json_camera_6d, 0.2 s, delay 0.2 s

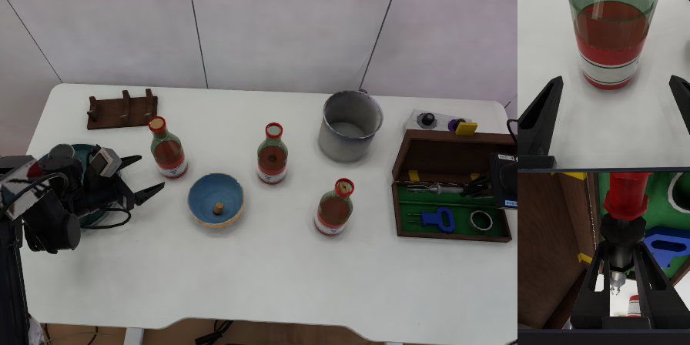R 453 35 799, -27 26 93, -4 96 -28, 21. L -244 0 836, 70 -38 61, 67 64 -36, 89. Camera 790, 0 -48 -88
{"right": {"position": [0.453, 0.035, 0.799], "rotation": [0.963, 0.112, 0.247, -0.039, 0.959, -0.282], "gripper": 0.021}, "left": {"position": [-0.244, 0.000, 0.836], "rotation": [0.250, -0.662, -0.707, 0.673, 0.644, -0.365], "gripper": 0.089}}

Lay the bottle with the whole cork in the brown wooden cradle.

{"right": {"position": [0.454, 0.037, 0.808], "rotation": [0.962, 0.106, 0.251, -0.035, 0.961, -0.274], "gripper": 0.000}, "left": {"position": [-0.238, -0.006, 0.842], "rotation": [0.248, -0.661, -0.708, 0.677, 0.641, -0.361], "gripper": 0.090}}
